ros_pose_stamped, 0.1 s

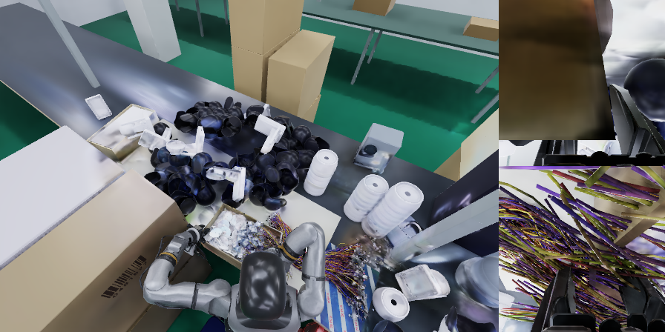R 192 -56 89, 37 -21 -91, 33 94 -9, 30. L 292 252 85, 63 -34 -70, 46 89 -1, 23. Camera -89 29 1025, 62 4 -78, 5 -100 -1
right_pose: {position: {x: 0.1916, y: -0.0559, z: 0.0891}, orientation: {x: 0.153, y: 0.964, z: -0.077, w: 0.203}}
right_gripper: {position: 0.0298}
left_pose: {position: {x: 0.2918, y: 0.2516, z: 0.0854}, orientation: {x: 0.217, y: 0.896, z: -0.097, w: 0.375}}
left_gripper: {position: 0.0229}

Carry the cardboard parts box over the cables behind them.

right_pose: {position: {x: 0.1945, y: -0.0567, z: 0.0860}, orientation: {x: 0.153, y: 0.963, z: -0.078, w: 0.206}}
right_gripper: {position: 0.0252}
left_pose: {position: {x: 0.2926, y: 0.2534, z: 0.0806}, orientation: {x: 0.215, y: 0.898, z: -0.091, w: 0.374}}
left_gripper: {position: 0.0191}
